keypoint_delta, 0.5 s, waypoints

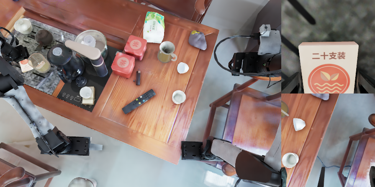R 352 503 266, 2 88 47, 100 -2 -2, 98. L -621 844 461, -5 99 12, 90 -1 43, 67. Camera 819, 1 95 31, 100 -1 0

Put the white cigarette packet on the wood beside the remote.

L499504503487500496511499507
